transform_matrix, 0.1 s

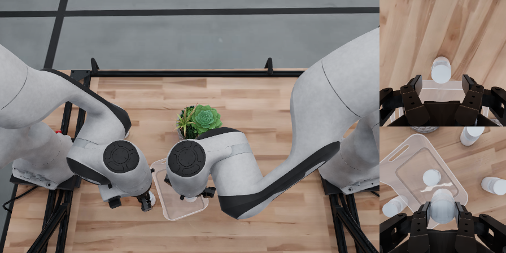R -118 29 171, 5 -2 -100, -30 -95 0, 35. L -114 168 118, 0 0 -100, 93 38 0, 60. Camera -318 24 1052, 41 1 -91, 1 -100 -1
right matrix: 0.951 -0.304 0.049 -0.118 -0.304 -0.953 -0.015 0.029 0.052 0.000 -0.999 0.171; gripper: 0.035
left matrix: -0.378 0.926 -0.002 -0.114 0.926 0.378 -0.001 0.168 -0.001 -0.002 -1.000 0.118; gripper: 0.060

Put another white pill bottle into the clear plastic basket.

right matrix: 0.952 -0.304 0.049 -0.117 -0.303 -0.953 -0.015 0.027 0.052 -0.001 -0.999 0.170; gripper: 0.000
left matrix: -0.380 0.925 -0.002 -0.115 0.925 0.380 -0.001 0.165 -0.001 -0.002 -1.000 0.118
